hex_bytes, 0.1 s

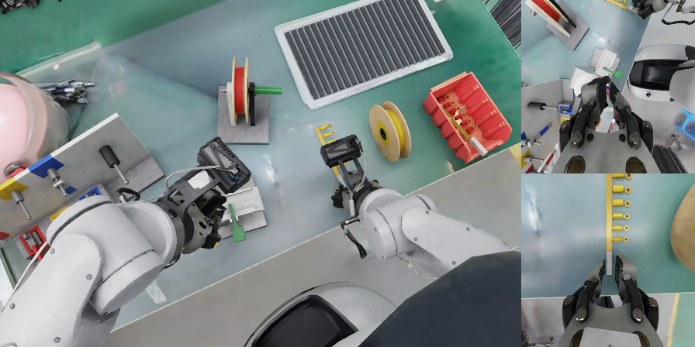R 172 877 204, -18 87 47, 93 0 37, 17. L -69 664 112, 35 88 32, 67 0 -75, 0. Camera 891, 0 97 25, 100 0 0

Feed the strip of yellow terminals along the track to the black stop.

80E7FE8058058107EEFFF800800800800800800FFF
